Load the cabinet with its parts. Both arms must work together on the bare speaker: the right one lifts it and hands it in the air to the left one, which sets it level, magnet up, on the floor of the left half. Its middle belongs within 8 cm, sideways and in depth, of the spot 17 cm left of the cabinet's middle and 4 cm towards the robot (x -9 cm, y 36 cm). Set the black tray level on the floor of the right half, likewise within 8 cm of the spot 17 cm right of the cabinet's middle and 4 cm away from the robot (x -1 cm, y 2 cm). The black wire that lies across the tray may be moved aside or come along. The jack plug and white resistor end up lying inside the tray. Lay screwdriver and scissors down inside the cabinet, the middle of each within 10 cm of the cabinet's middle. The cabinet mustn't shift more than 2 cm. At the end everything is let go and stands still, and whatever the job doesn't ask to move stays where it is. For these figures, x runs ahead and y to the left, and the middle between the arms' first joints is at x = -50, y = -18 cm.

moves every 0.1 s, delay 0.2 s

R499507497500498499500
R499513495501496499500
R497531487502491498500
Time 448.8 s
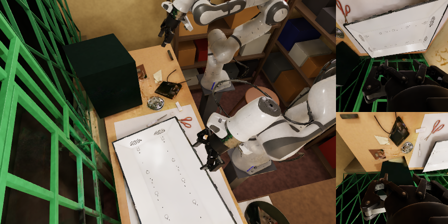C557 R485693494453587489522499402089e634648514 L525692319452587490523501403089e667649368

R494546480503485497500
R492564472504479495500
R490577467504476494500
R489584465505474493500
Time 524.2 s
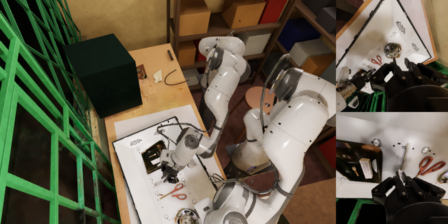C557 R491777320466592479553500416018e568672427 L527740264483598505469500405038e606623342

R496494499
R497494499500502500514
R497494500500501500514
R498494500500501500514
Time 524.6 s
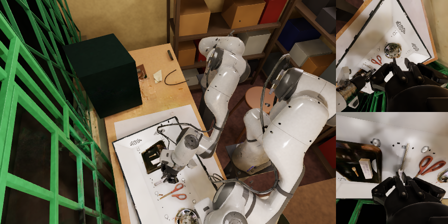C557 R491777320466591479552500415022e568672427 L527740264483598505469500405038e606623342

R499494500500500500505
R501494500
R502495500
R502496501
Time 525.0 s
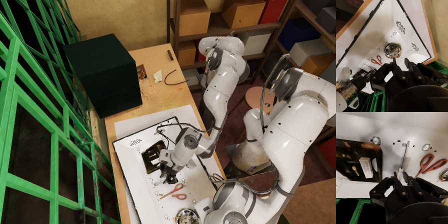C557 R490776320465591478552500414032e567672427 L527740264483598505469500405038e606623342

R502497502
R502498503
R502498503
R501498502
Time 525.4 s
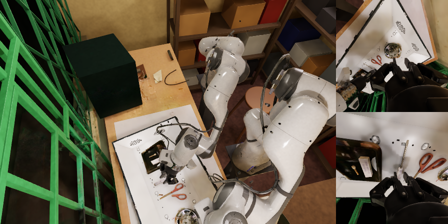C557 R490776320465591478552500414031e567672427 L527740264483598505469500405038e606623342

R501498502
R501499502
R502495503
R503491503
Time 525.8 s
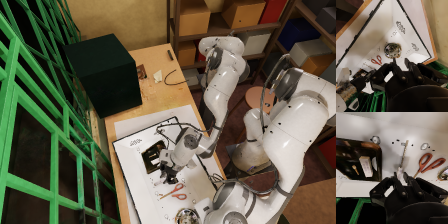C557 R490775320465591479552499414031e567671427 L527740264483598505469500405038e606623342

R505477505
R508464507
R510454510
R512448513
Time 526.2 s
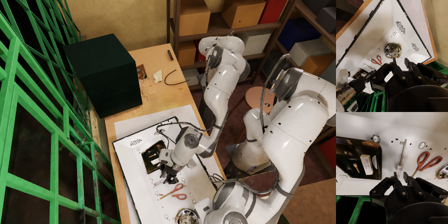C557 R491771319466591478552499415031e568668428 L527740264483598505469500405038e606623342

R512453514
R512460514
R509474512
R506484511
